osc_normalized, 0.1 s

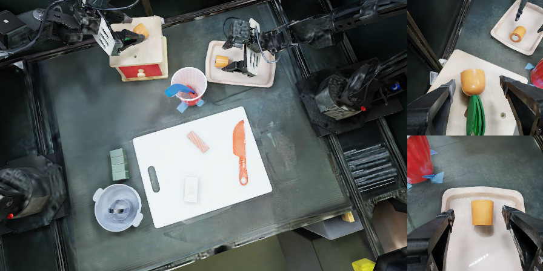R 217 -183 66, 31 65 -70, 93 -35 9, 61. L 322 48 161, 20 -78 -59, -96 -27 3, 57. Camera -120 -8 723, 19 -6 -98, -29 -96 0

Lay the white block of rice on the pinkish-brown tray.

[-0.121, 0.038, 0.049, -0.058, -0.110, 0.120, -0.91, -0.016, 0.033, 0.035, -0.004, -0.008, -0.001, -0.72]
